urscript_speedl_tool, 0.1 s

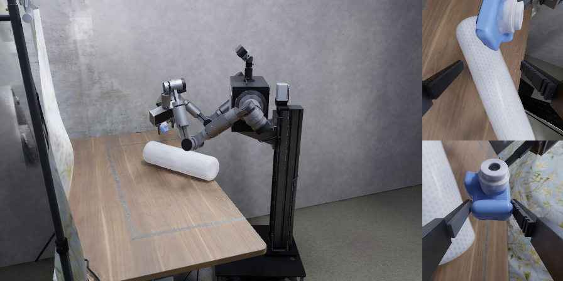R -270 611 1923, -23 41 -88, -53 -81 -24, 48. L -233 606 1827, -9 83 55, 81 -26 53, 75. Base. Head 0 46. Camera 841, 0 34 94, 100 0 0

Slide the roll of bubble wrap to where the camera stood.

speedl(in_tool([-0.025, -0.038, -0.042, 0.19, -0.05, 0.48]), a=5) # right
rq_move(237) # right
speedl(in_tool([-0.040, 0.017, 0.041, 0.19, -0.23, -0.12]), a=5) # left
rq_move(48) # left
set_base([0.000, 0.000, 0.00])
set_head([0.00, 0.00])
